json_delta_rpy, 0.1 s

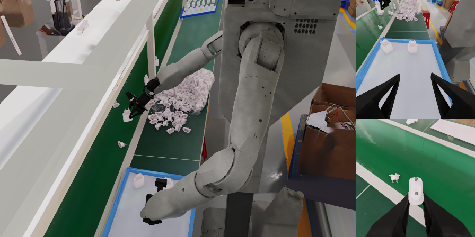R 618 -314 108, 62 39 -68, 53 -85 0, 26. L 337 309 121, -3 -84 -54, -100 4 -1, 69. Base. Head 0 60. Camera 130 1456 1328, 10 -82 -56, -99 -12 0

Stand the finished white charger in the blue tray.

{"right": {"position": {"x": -2.8, "y": 11.1, "z": 9.1}, "rotation": {"roll": 0.1, "pitch": -0.7, "yaw": 1.7}, "grip": 0.12}, "left": {"position": {"x": 9.2, "y": -10.9, "z": 4.8}, "rotation": {"roll": -0.2, "pitch": -0.1, "yaw": -1.1}, "grip": 0.78}}
